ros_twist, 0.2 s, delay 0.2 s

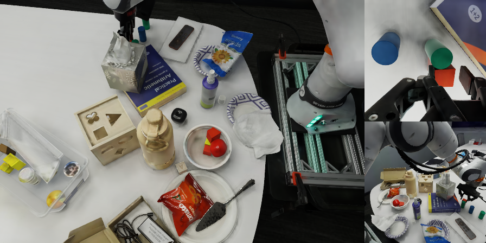R 643 -257 60, 4 13 -99, 12 98 14, 40. Camera 398 478 848, 2 -45 -89, -100 -5 0

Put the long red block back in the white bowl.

twist: {linear: {x: 0.000, y: 0.001, z: 0.003}, angular: {x: 0.00, y: 0.02, z: -0.02}}
gripper: {position: 0.000}
